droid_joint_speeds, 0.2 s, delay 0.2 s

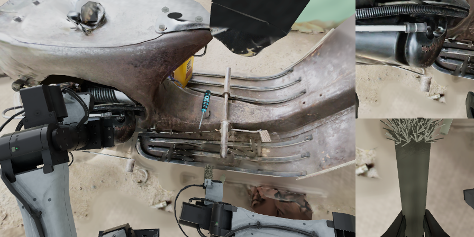R joints 75 75 39 -50 16 82, 97 -48 296, 28 -2 -96, -12 -99 -2, 17. L joints 14 76 99 -83 6 10, 275 278 571, 50 2 -86, 3 -100 0, 98. Camera 37 52 1068, 48 -1 -88, -4 -100 -1

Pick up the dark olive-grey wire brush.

[-0.18, 0.38, 0.30, 0.24, -0.04, -0.41, 1.00, 0.00, 0.00, 0.00, 0.00, 0.00, 0.00, 0.00]
